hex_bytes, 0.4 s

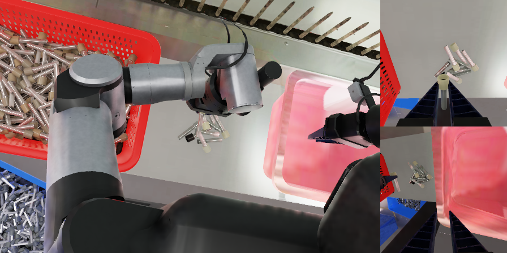R 455 700 89, -26 97 5, 95 26 -18, 26. L 210 837 170, 0 100 1, 99 0 -16, 19. Camera 966, 20 97 15, 98 -21 0

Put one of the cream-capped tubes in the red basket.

800800800800800800BF47F152C500800800800FFF
